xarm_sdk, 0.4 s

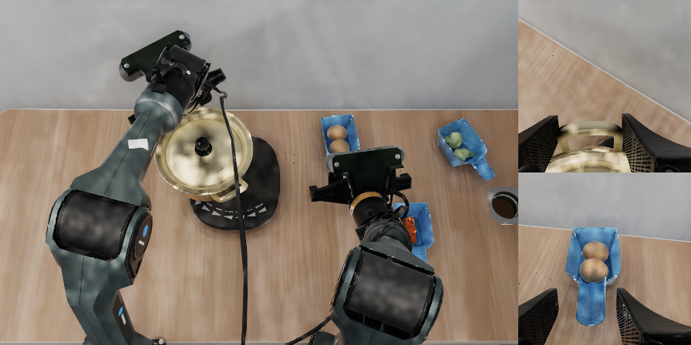R 335 -195 68, 81 12 -57, 16 -99 1, 47. L 412 109 139, 36 20 -91, 55 -83 4, 53. Camera -120 -42 976, 44 1 -90, 1 -100 0
right.set_servo_cartesian([335.3, -195.0, 67.7, 179.1, -55.0, 9.7])
right.set_gripper_position(399)
left.set_servo_cartesian([411.6, 109.2, 139.3, 177.8, -24.5, 34.4])
left.set_gripper_position(453)

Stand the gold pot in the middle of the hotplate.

right.set_servo_cartesian([335.3, -195.0, 67.8, 179.0, -55.1, 9.8])
right.set_gripper_position(395)
left.set_servo_cartesian([411.8, 52.3, 128.1, 178.5, -23.9, 27.2])
left.set_gripper_position(106)
